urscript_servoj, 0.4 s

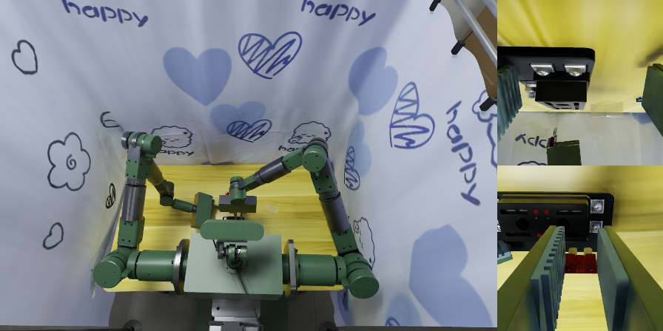R joints -131 -112 161 -104 -34 -49 -85, 268 17 64, -12 1 -99, -1 -100 -1, 18. L joints -34 98 -107 130 -114 46 11, 280 87 21, 0 -80 -60, 100 0 -1, 66. Camera -158 -47 1252, 50 2 -86, 3 -100 -1
servoj([-2.2810, -1.9593, 2.8148, -1.8225, -0.5983, -0.8485, -1.4826]) # right
rq_move(202) # right
servoj([-0.5948, 1.7042, -1.8691, 2.2771, -1.9870, 0.7999, 0.1954]) # left
rq_move(59) # left

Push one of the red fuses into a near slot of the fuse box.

servoj([-2.2731, -1.9780, 2.8068, -1.8144, -0.5887, -0.8442, -1.4814]) # right
rq_move(244) # right
servoj([-0.6047, 1.7179, -1.8693, 2.2800, -1.9965, 0.7901, 0.2050]) # left
rq_move(58) # left
